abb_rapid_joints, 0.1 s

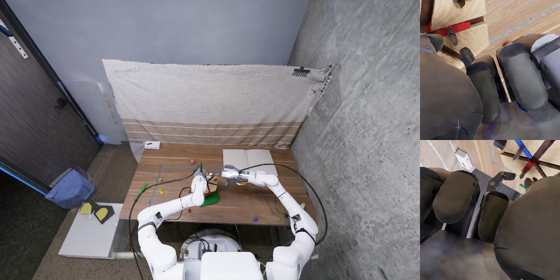R joints -12 -54 -43 -98 -38 43 7, 545 -16 265, 11 46 -88, -55 -71 -44, 92, tips -25 -114 238, -28 -220 239, 4 -138 136, 28 -137 128, 36 -151 114. L joints 1 40 75 -122 68 66 -71, 572 96 210, -3 4 -100, 94 33 -2, 24, tips -54 151 220, -51 182 221, -24 140 124, -1 144 121, 16 150 113. Camera -42 73 1317, 67 -2 -74, -2 -100 1
T_ROB_R: MoveAbsJ [-12.4,-53.7,-43.1,-98.0,-37.8,42.6,6.8], vmax, fine, tool0;
T_ROB_R: g_MoveTo 92.3;
T_ROB_R: Set_thumb [-24.6,-114.2,238.3];
T_ROB_R: Set_index [-28.3,-219.6,238.5];
T_ROB_R: Set_middle [3.7,-138.2,136.1];
T_ROB_R: Set_ring [28.2,-136.9,127.8];
T_ROB_R: Set_little [36.3,-150.8,114.1];
T_ROB_L: MoveAbsJ [1.1,39.7,75.3,-122.1,68.0,66.1,-71.4], vmax, fine, tool0;
T_ROB_L: g_MoveTo 24.5;
T_ROB_L: Set_thumb [-53.8,150.7,220.1];
T_ROB_L: Set_index [-50.9,181.6,220.7];
T_ROB_L: Set_middle [-24.2,140.1,124.4];
T_ROB_L: Set_ring [-0.8,144.2,121.4];
T_ROB_L: Set_little [16.0,150.4,113.2];

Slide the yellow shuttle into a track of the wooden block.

T_ROB_R: MoveAbsJ [-3.0,-47.8,-47.1,-87.1,-37.9,47.9,11.5], vmax, fine, tool0;
T_ROB_R: g_MoveTo 94.0;
T_ROB_R: Set_thumb [-24.5,-114.7,238.4];
T_ROB_R: Set_middle [3.6,-138.3,135.9];
T_ROB_R: Set_ring [28.3,-136.8,127.9];
T_ROB_R: Set_little [36.3,-150.9,114.0];
T_ROB_L: MoveAbsJ [-0.8,41.1,74.5,-123.6,67.6,65.8,-73.4], vmax, fine, tool0;
T_ROB_L: g_MoveTo 58.1;
T_ROB_L: Set_thumb [-60.7,137.2,223.1];
T_ROB_L: Set_index [-58.1,199.5,223.9];
